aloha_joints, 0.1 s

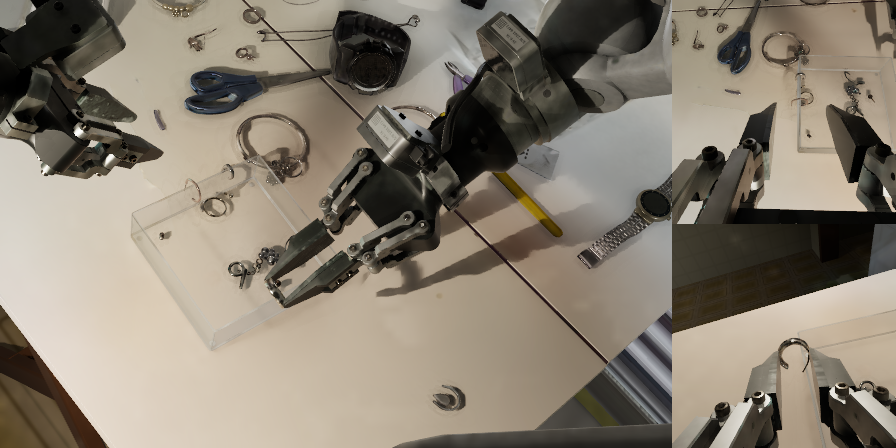R joints -140 -65 67 85 82 27 -51, 348 66 66, -43 77 -48, 89 44 -10, 23. L joints 119 15 -72 -116 -70 19 25, 439 174 127, 35 -62 -70, -87 -49 0, 36. Camera -2 199 699, 52 -23 -82, -12 -97 20
[2.071, 0.254, -1.248, -2.025, -1.216, 0.337, 0.433, 0.41, -2.439, -1.139, 1.167, 1.490, 1.427, 0.479, -0.889, 0.26]

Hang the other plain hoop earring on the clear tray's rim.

[2.071, 0.254, -1.248, -2.025, -1.216, 0.337, 0.433, 0.41, -2.539, -1.113, 1.242, 1.435, 1.369, 0.570, -0.905, 0.19]
